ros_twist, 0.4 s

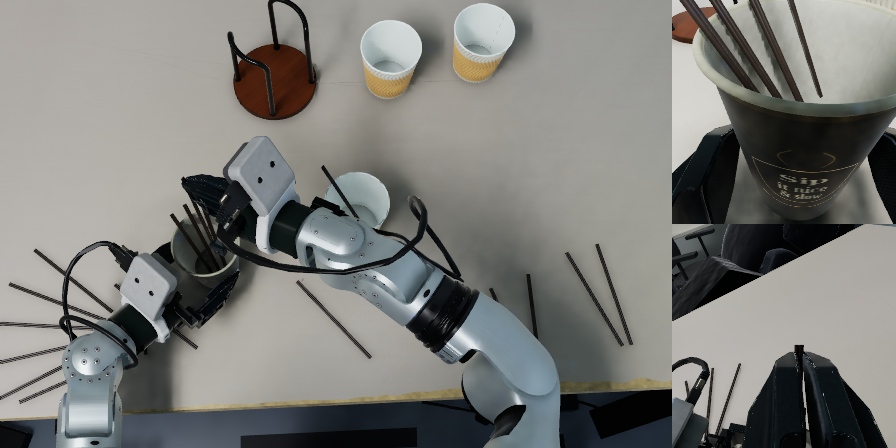R 364 124 172, 45 87 -20, 85 -48 -22, 3. L 328 124 41, 74 -63 -26, -65 -76 1, 61. Camera 65 -18 939, 32 0 -95, 1 -100 0

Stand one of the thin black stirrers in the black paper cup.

right_twist: {linear: {x: -0.025, y: -0.009, z: -0.057}, angular: {x: -0.03, y: -0.09, z: 0.00}}
right_gripper: {position: 0.000}
left_twist: {linear: {x: 0.000, y: 0.000, z: 0.000}, angular: {x: 0.00, y: 0.00, z: 0.00}}
left_gripper: {position: 0.058}
